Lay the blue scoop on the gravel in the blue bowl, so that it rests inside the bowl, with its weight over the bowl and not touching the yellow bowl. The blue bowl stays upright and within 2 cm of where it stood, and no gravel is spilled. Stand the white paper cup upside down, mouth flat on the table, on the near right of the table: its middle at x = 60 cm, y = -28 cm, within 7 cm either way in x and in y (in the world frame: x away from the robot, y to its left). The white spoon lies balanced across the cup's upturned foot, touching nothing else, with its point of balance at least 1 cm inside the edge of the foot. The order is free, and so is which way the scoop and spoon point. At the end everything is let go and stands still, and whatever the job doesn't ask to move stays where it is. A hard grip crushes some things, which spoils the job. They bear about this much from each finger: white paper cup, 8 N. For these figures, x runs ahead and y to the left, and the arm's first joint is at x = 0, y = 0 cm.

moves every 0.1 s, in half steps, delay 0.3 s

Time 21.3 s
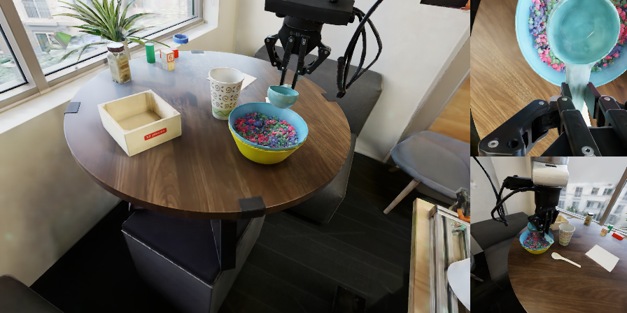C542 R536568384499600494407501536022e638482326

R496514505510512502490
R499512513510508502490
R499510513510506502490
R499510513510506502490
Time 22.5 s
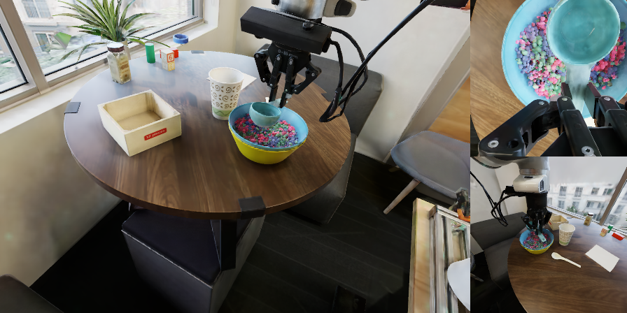C542 R532573376499600500414499551021e638482323

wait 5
R496520498
R495538496498498499490
R495550496
R494556498
R494550500
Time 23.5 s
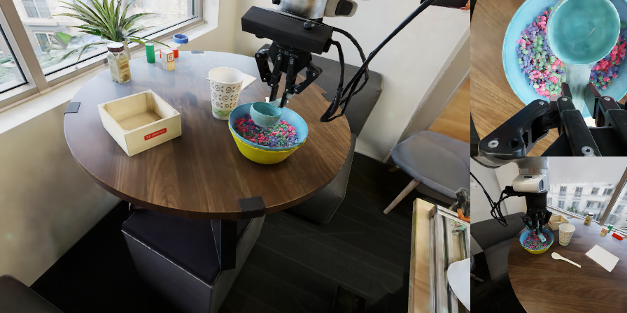C542 R532573376499600500414499552021e638482323

R493540501
R493526501498498499518
R493514501498498499518
R493506501498498499518
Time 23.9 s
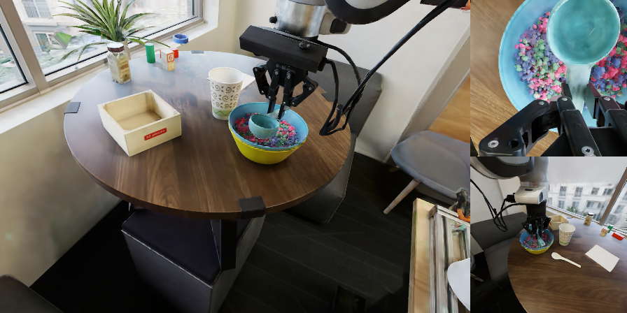C542 R532580375499600500414499551021e637483324

R493504501500498500511
R493504501
R493504501
R494504504
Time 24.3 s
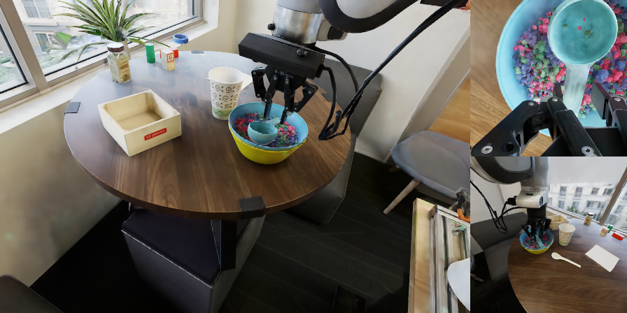C542 R532582375499600500414500551038e636483324

R494504504
R495502502
R495500502
R497498503
R497496503
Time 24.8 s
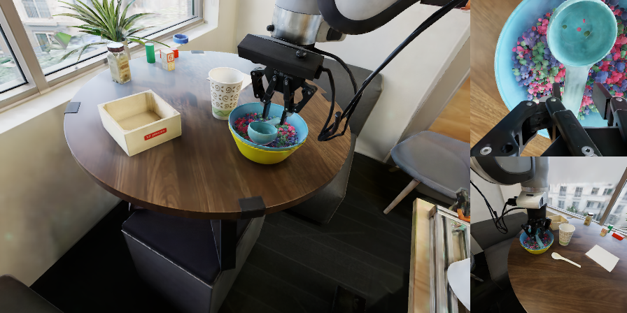C542 R532583375499600500414500551039e635483324

hold
hold
hold
hold
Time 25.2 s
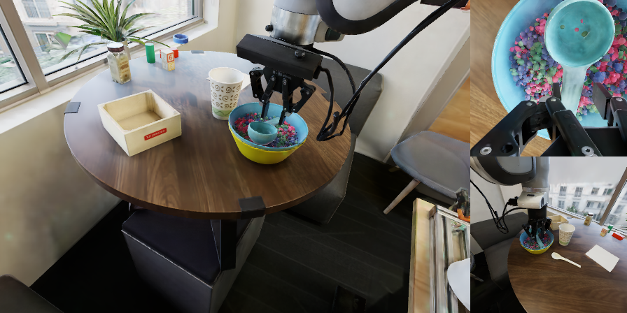C542 R531583375499600500414499550039e635483325

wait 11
R506468500501500509540
R511436500500500517540
R521416506500498541540
R531406508498498562537
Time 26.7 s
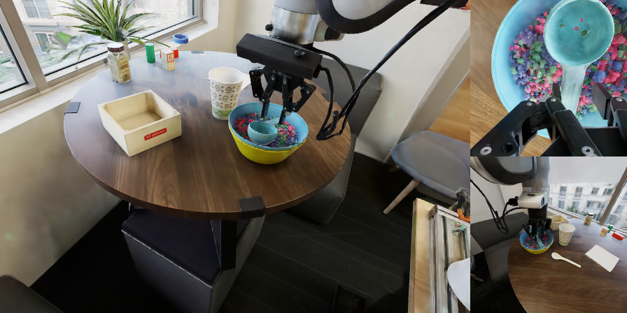C542 R531583376499600500414500550039e635483325

R523410529491500576529
R515420547484502582520
R482440577468502573511
R449458598457500562500
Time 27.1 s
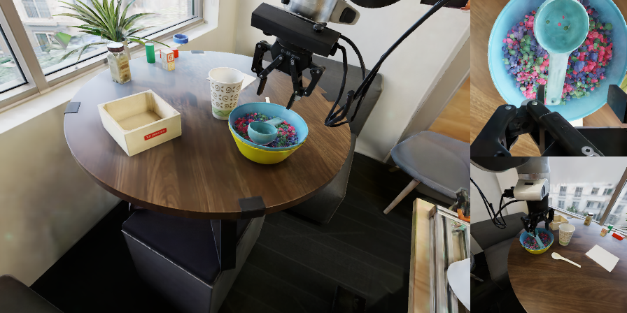C542 R530572379482598499414485549072e642481322

R421490615443496546500
R396514622433490533500
R393544625426484522500
R398568629422480516500
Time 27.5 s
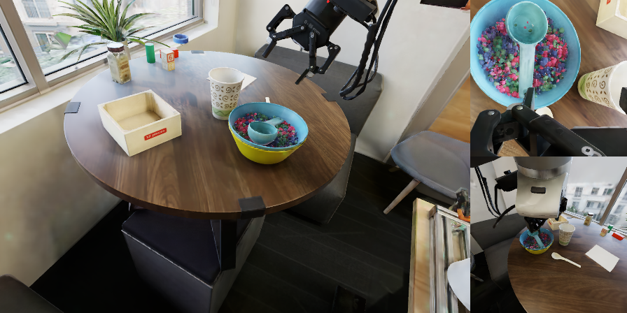C542 R529561388449584482423464553088e648481323

R418584618424480512500
R435586607429480510500
R452574593438482509500
R465560576444484510500
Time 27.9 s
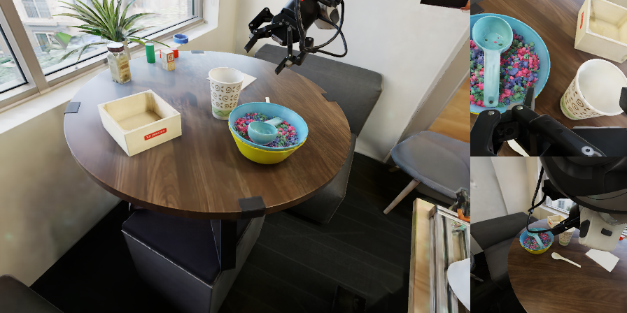C542 R521563400443568454423474558088e630488339

R475548566448486507500
R483544558451488504500
R485528548464494503500
R484510539480500502500
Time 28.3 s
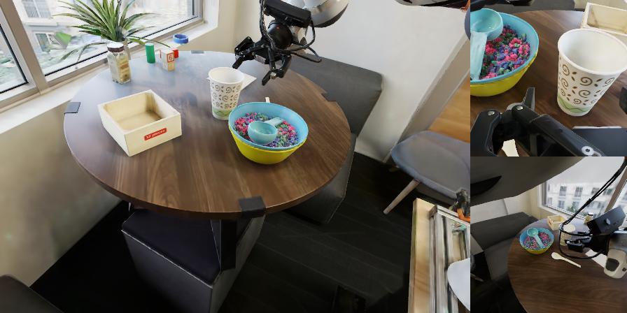C542 R516578412448543426416492554088e615516366

R483490530490502503500
R485476522496504500500
R486474518496506500500
R491480518496508500500
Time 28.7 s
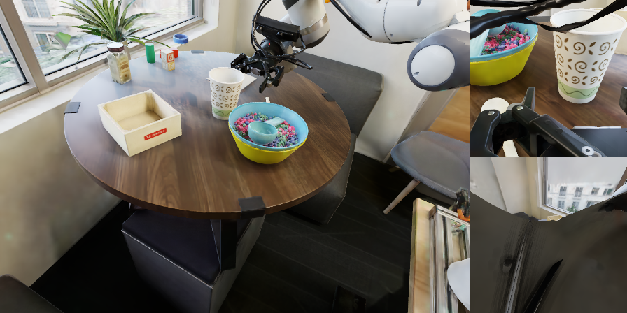C542 R515586415452530417414500550088e614538378

R495490513494508500500
R498498510496506500500
R498502506
R497504503
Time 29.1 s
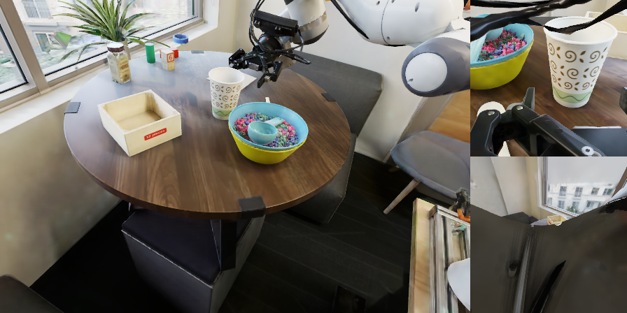C542 R514583417452530417414500550088e614542379

R496502500
R496500498
R496500500
hold
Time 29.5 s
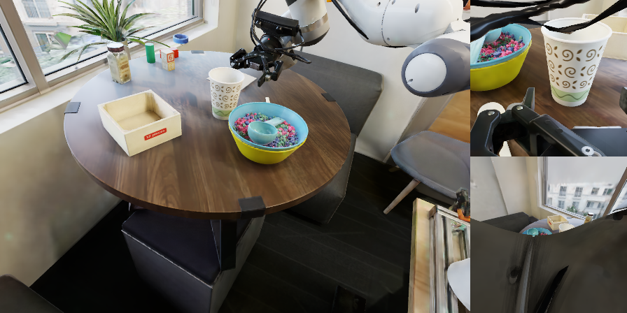C542 R514583418450528418414501552088e614542380

hold
hold
hold
hold
hold
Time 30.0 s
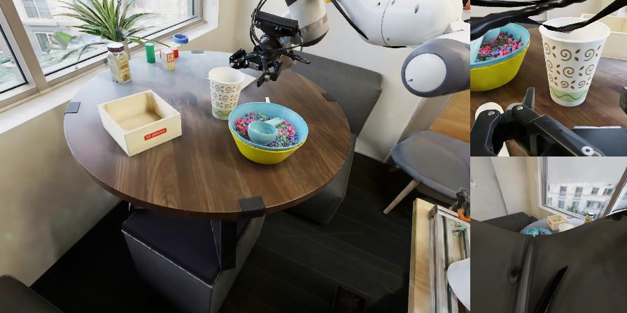C542 R514583418450528418415500552088e614542380

R482506475
R465512453
R454518432
R451522419
R460520419
R470520425
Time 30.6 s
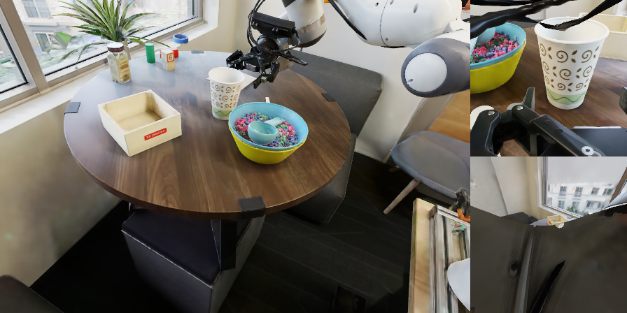C542 R510584416450528418415501552088e613541378

R484514439
R492512451
R502506468501500503492
R510502480501500503492
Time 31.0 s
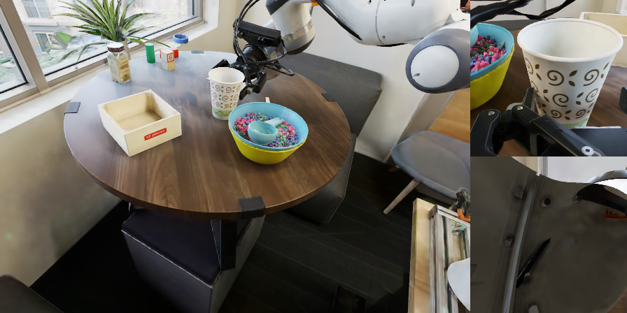C542 R501588405451529418415501552088e608536373

R513498490501500503494
R514498493
R511500494
R511500494
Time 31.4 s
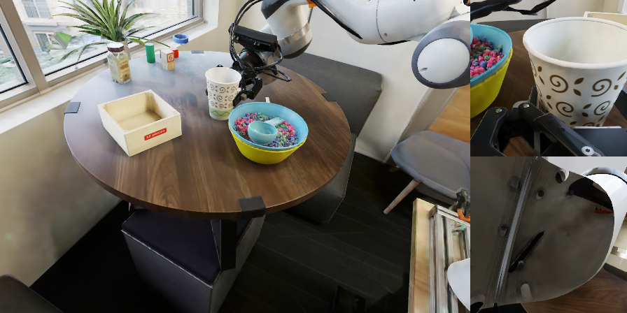C542 R500589401451529418415502552080e607533371

R510500496
R508500497
R504500500
hold
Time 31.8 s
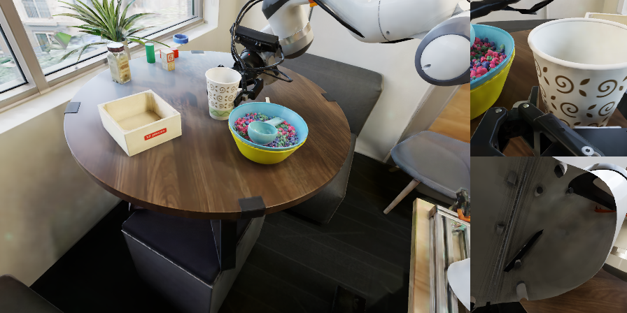C542 R500589400450529418415501552080e607532371

hold
hold
hold
hold
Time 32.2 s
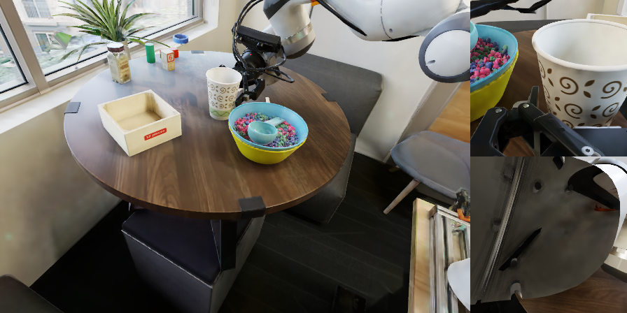C542 R501589400450528418415500552080e608530370

R501502503502500501491
R501502503502500501491
R502502501500500500493
hold
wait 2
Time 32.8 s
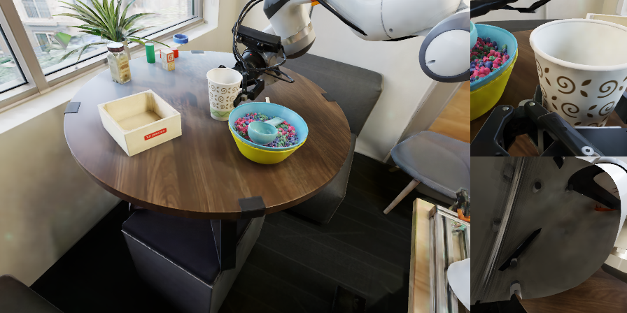C542 R501589400450529418415500552072e608530370

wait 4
R501482498
R501462498
R501442498
R501426498
R501436498
R503454497
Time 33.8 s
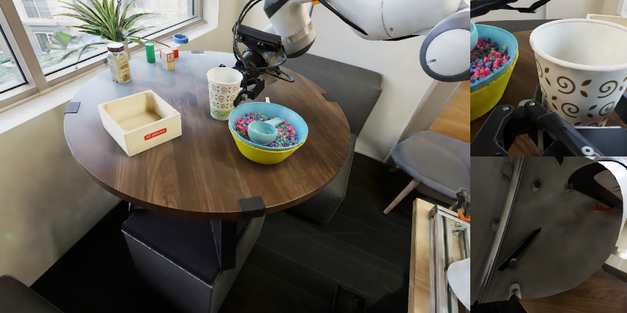C542 R501588400450529418415499552072e608529370

R504474495
R505486493
R505488493494498498500
R504488495
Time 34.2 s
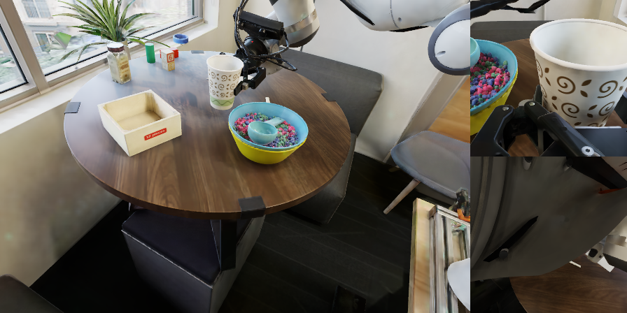C542 R501580401449530419415498553072e609526369

R501488498
R500490500
R497492501
R497496501
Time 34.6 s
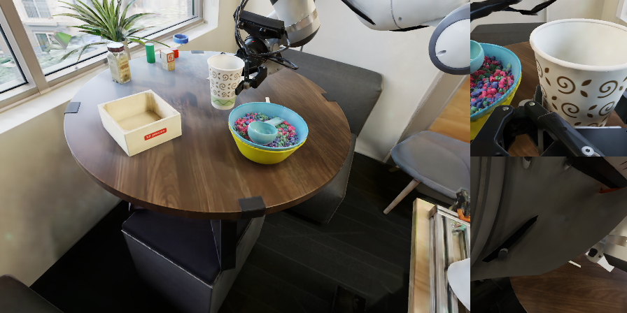C542 R501580400450529418415500552072e609526369

R497498501
hold
hold
hold
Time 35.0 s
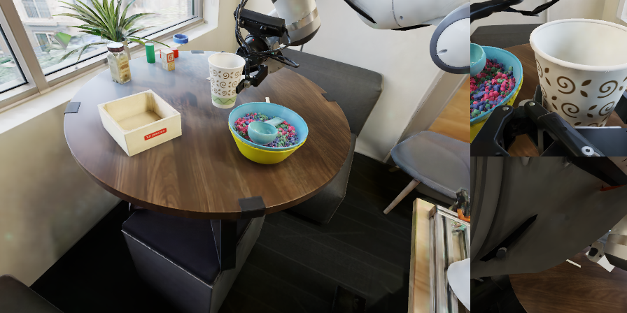C542 R502579400450529418414500552072e610526369

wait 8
R521502522527498492500
R547502543553494481500
R569504563579492472500
R581496572593492467500
R585492573598492466500
R590496571598492466500
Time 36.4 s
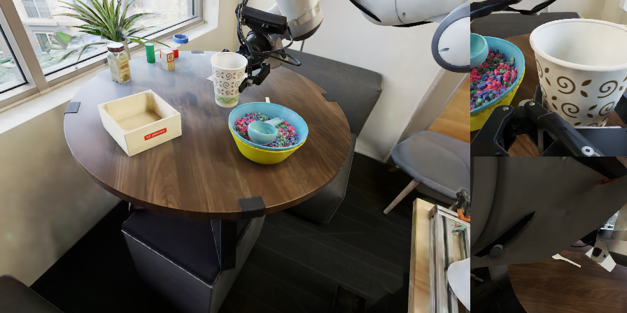C542 R505580403453539421414499551072e610523368

R594502571597492468500
R601506571595490468500
R605506571595488469500
R608504570594488471500
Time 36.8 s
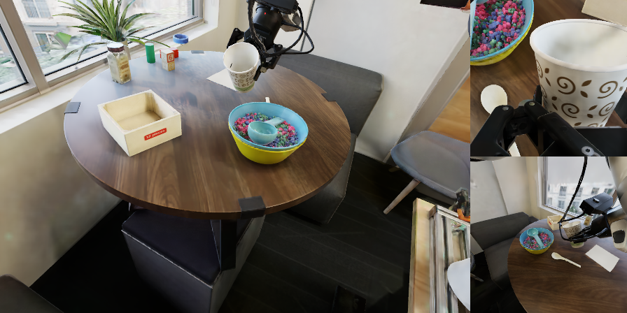C542 R514578416465578448412491546072e611511358

R608504570593486473500
R607502565591486472500
R605502565590484474500
R602502563588482475500
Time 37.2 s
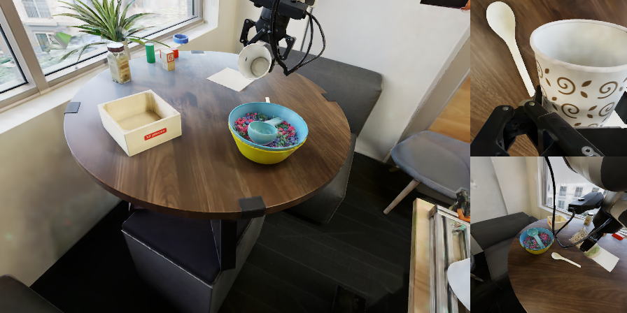C542 R526578431481598492409485538072e615499345

R596504561588480475500
R588504555583480477500
R563506530558480485500
R554508526554480485500
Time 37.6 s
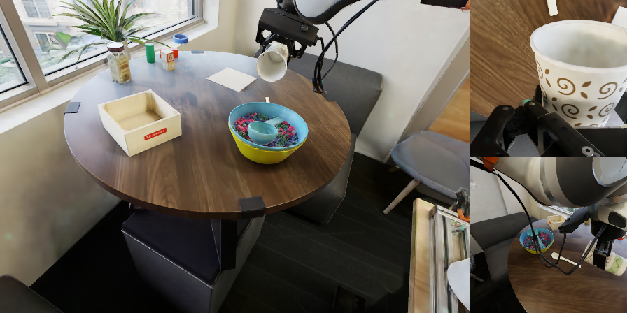C542 R540577447496592539405484527072e621491335

R535504514539482490500
R538500524544480488500
R527502518535482488500
R531506530541480484500
